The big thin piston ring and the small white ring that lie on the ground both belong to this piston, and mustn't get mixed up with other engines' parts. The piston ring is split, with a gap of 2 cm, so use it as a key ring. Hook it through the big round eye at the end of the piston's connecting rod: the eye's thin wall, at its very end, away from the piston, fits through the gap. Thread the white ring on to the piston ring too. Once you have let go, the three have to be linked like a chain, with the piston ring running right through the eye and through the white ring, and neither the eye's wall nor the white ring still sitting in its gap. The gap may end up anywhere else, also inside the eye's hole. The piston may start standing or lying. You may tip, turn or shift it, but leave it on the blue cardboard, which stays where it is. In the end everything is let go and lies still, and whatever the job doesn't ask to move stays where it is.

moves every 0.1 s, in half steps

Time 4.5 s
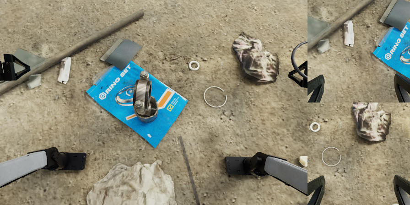C573 R614605302500589545600500500098 L391601311503588547600500494098

R493506525497500501500 L510500514500498494500
R488512551494498504500 L518502526502496488500
R482516574492498504494 L529502538503494480500
R474508584497498503494 L539496546506494477500
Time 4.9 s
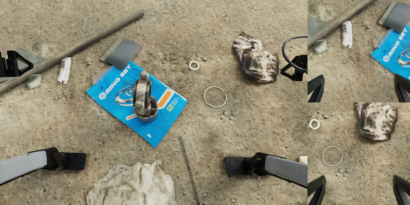C573 R613610307497592538600503501096 L391603314504588547600497497098

R471498587501498503500 L545494546506496472500
R469498585502500501500 L547492547506496470500
R467504584500500500500 L548486545507494469500
R464508583500500500500 L550484544507496469500
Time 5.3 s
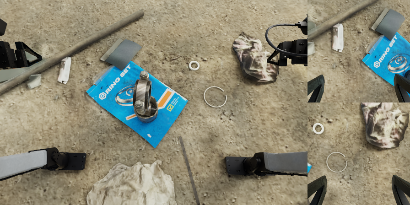C573 R607615322493595532600505504093 L397605321514587547599484501098

R461512579500502500500 L552484544506496470500
R458516576500502500500 L554484545505496470500
R456518575501502498500 L555486543505496470500
R453520572501502498495 L553486541503496469500
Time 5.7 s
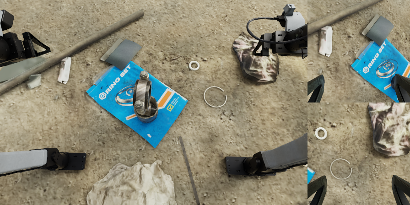C573 R600622333492596527600506505092 L403606328523585547596472504098

R450524569501500498495 L554486539503496469500
R448526566501500498500 L554484539503496469500
R448528562501500498500 L555484537501498468500
R445532559501502498500 L555484535499498468500
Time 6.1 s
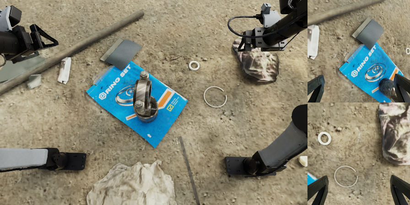C573 R591629342492597522600507506089 L409607334531583547591460509098

R444534556501502498500 L557486536499498468500
R442536554501502498500 L560486534498498470500
R442538549501500498500 L559484532498498470500
R441540547501500498500 L559484532498498470500
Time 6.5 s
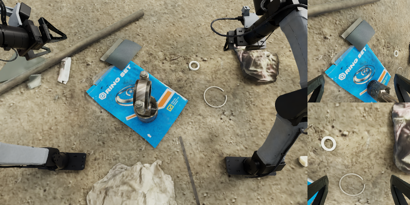C573 R583638349492598518600507507089 L416608339540579545585450513098

R438542541501500496494 L557484529496500469500
R438546537499500496494 L558486527494500470500
R438548535 L558486527496500471500
R440550531501502496500 L561486526496500471500
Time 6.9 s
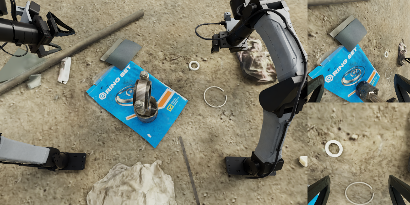C573 R574647352493599514599506508083 L422610343548577543579441516098

R440552529501502496500 L560486524494500470500
R438552531501500496500 L560486522492502469500
R439556527 L560488522492502469500
R442560519501500496500 L561488520491502471500
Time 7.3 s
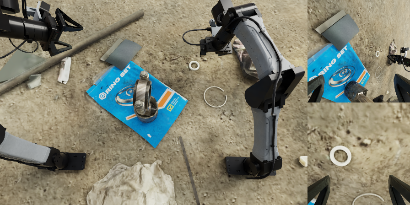C573 R565658355495599511599505509083 L429611346556573540572433521098

R447556513 L558486517491502473500
R460544511499502496500 L546484513494502476500
R469538508501502496493 L541482511497504480500
R475536510503502497493 L538482507496504482500
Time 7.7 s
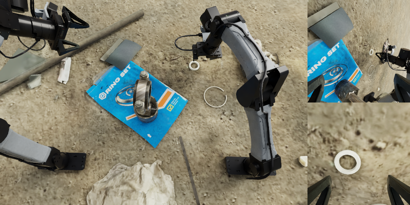C573 R558667356495599509600504509079 L435612348562569537564428527098

R478530509 L538484507497504484500
R481534500499500496500 L535484508499504485500
R482532498 L531482507500504487500
R483530500 L528484506500506487500
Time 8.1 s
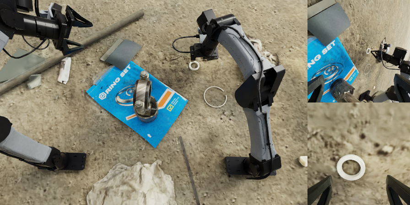C573 R556671357495599510600504509077 L438613349565568535561426529098

R485530501 L525484507500506487500
R485532499 L525484507502506488500
R485532499 L525482507502506488500
R485530499498498495500 L526482505502506490500
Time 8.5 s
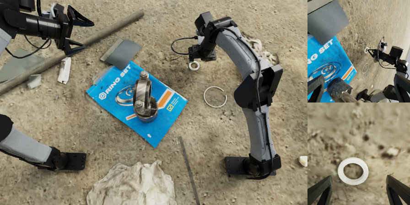C573 R555673357495599510600504509077 L439613350567566534559425530098

R488526498498498495500 L524482504502506490500
R489518500 L520482503503504492500
R490502505 L516482502505504493500
R489496507505500498500 L516482502505506493500
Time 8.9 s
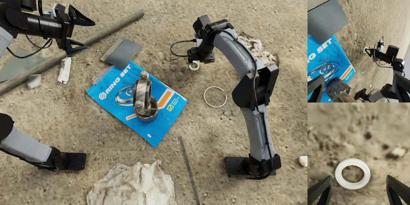C573 R555677356496600507600503509077 L440613350567566533558425531098

R489496507505500498500 L516482502505506493500
R490496505505500498500 L515482501504506495500
R492496505 L513486500504504495500
R495496507 L508492501
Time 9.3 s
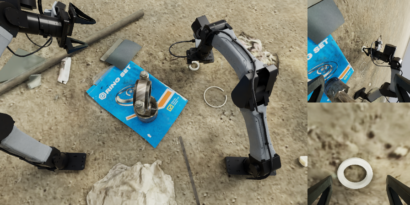C573 R554677356498600508600502509077 L441611350569564533557423529098

R497496508 L504496499
R499496508
R499500504
hold
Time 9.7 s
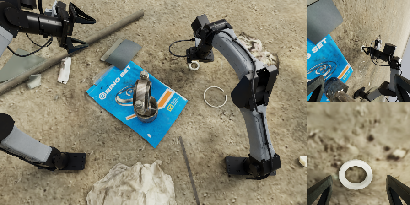C573 R554676357498599510600502509077 L442611350570563533557423528098

hold
hold
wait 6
R499510496
R499516491
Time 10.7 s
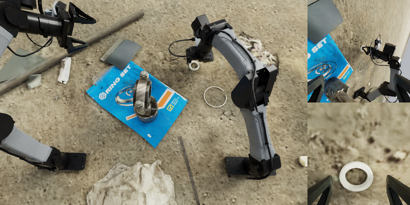C573 R554677357497599511600502509077 L442611350570563533556423528098

R497522484
R495514483
R493498489
R495494490
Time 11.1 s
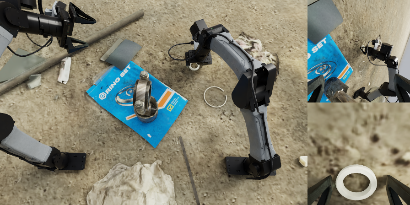C573 R553681356498600510600502509077 L442611350570563533556423528098

R496498488
R498504489
R498510489
R498514489
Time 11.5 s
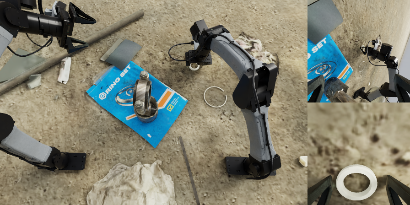C573 R553681356497599511600502509077 L442611350570563533556423528098

R498514489
R498514487
R498514487496498499460
R498514487496498499460
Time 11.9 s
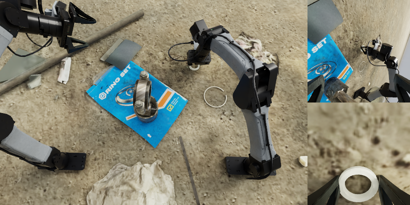C573 R553681357497599513600502509054 L442611350570563533556423528098

R500514483494498498460
R500514483492498499460
R500514483492498499460
R499514485494498500460
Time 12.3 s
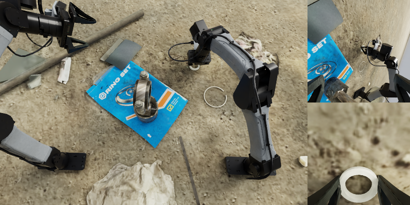C573 R553681357497599513600502509053 L442611350570563533556423528098

R499514485494498500490
R500514483492498499490
R499514485492498497490
R500512489
R498512489
R498512489
R498512489
R498512489
R498512489
R498512489
R498512489
R498512489
R498512489
R487490495501500504490 L511504504495500496500
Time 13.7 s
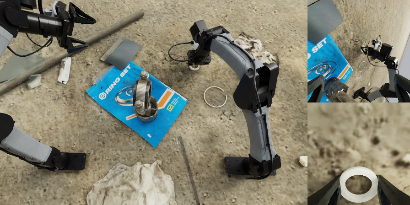C573 R553681357497599513600502509053 L442611350570563533557423528098

R474466501506502506490 L525506507493502491500
R452450510516502514490 L543512509486502484495
R431434520528504523490 L555516512480502478495
R441432521527504525490 L546512508480502480500
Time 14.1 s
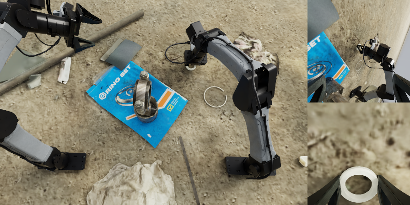C573 R547681357494598518599504509053 L448613352573561530552421532094

R437420522530506530490 L549510505477504477500
R430406528534508536490 L553506506477504475500
R444410525530508530490 L544502503482504479500
R442398519529506532490 L547506498478504479500
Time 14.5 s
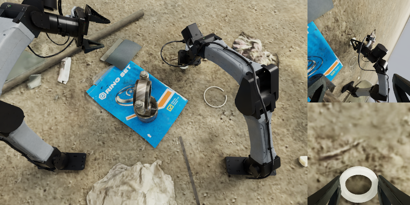C573 R538679359485595528599514508053 L454616353578557525546420538094

R436390524536506536490 L553504500476504479500
R429380521539506544490 L562510499471506475494
R424374509539506546490 L565514496467508473494
R426370499536504547490 L562516493465508474495
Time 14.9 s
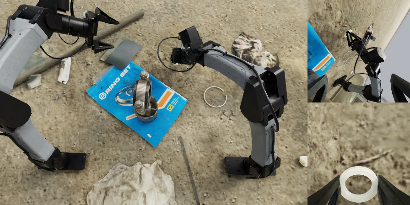C573 R526671361468583546595531511053 L463619353584551516539421548088

R432370494534502548490 L560512492465508474500
R436368488531500550490 L560510488466510477500
R440366483531500550490 L559510485464510476500
R462386488523500536490 L542506490475508482500
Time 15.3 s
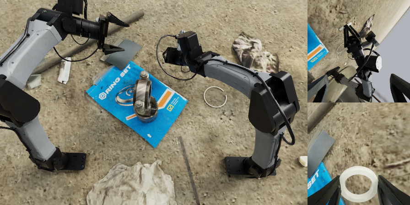C573 R515662359452567557586548517053 L472622352589545507533425558087

R464384481521498537490 L541508487472508483500
R463376478526498541490 L543508486472510483500
R470384483521498535490 L536508488475508487500
R471378475521496535490 L540512485472510488494
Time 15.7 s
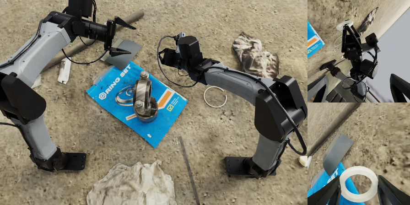C573 R509655355443554561578558522053 L478624350592540499531431565086

R473376473522496538490 L539510486475510487494
R476378472521496537490 L539510486477510487500
R480384474518494532490 L538512484476508489500
R487392478517494530490 L533510486480508491500
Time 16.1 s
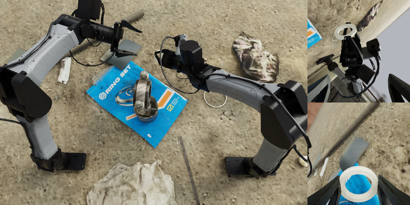C573 R504648351436543563570566526053 L484625349593537494530435569082

R492398482516496525490 L528508487482506491500
R493402485515496523490 L523512489483506494500
R494404487515496523490 L519514490485506495500
R495404490516496521490 L516518491484506496500
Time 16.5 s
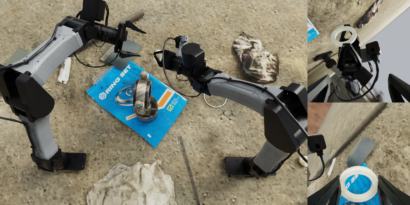C573 R503644348432536563565570530053 L488626348594534491530438572082

R497408490516498521490 L516516491487506495500
R495408490517498519490 L518512492487506495500
R496408488515498518490 L516510491489506496500
R498412493514498516490 L511510493489504496500
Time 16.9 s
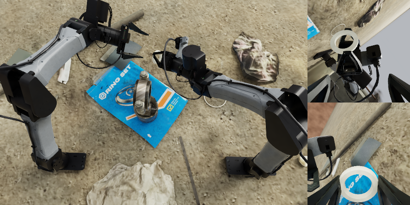C573 R502642346430533563562572531053 L490627347594533489530440574082

R501416498514498516490 L508508496493504495500
R502420501514498514490 L504508495493504495500
R502422501512498513490 L502510494492504497500
R504422501512500513490 L503510492491504497500
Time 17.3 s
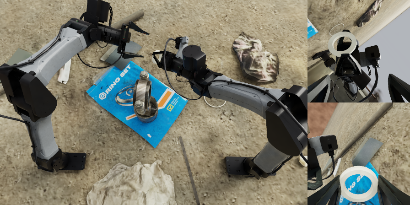C573 R501641346429532563561573532053 L490626347594532489529439574082

R504422501512500513490 L503510492492504497500
R503430503513500511490 L502512494492504499500
R503456503508500507490 L501514496494504500500
R502482505 L501512498
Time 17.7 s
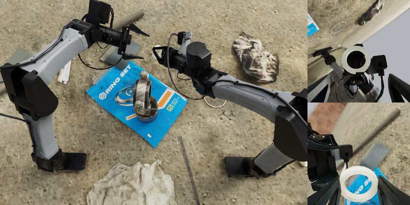C573 R501633345427525564557574536053 L490628346594531487530442576082

R502494507
R502494507 L500490500
R501494504 L500488500
R501494504 L499488502
